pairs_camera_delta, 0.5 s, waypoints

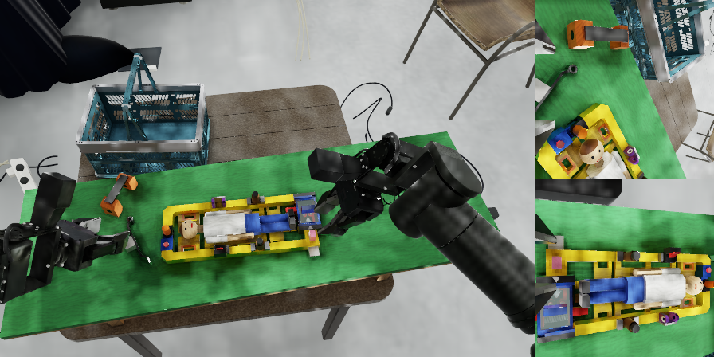R 109 79 792, -50 52 69, -11 -83 55, 39. L -296 100 784, 35 -10 93, 90 32 -30, 61. Camera 937, 0 -55 -84

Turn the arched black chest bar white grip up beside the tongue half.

R: position x=+0 y=+0 z=+0 rotation rx=+0.0 ry=-0.1 rz=+0.0 grip=+1 | L: position x=-14 y=+17 z=+11 rotation rx=+7.8 ry=+18.4 rz=+25.7 grip=+1
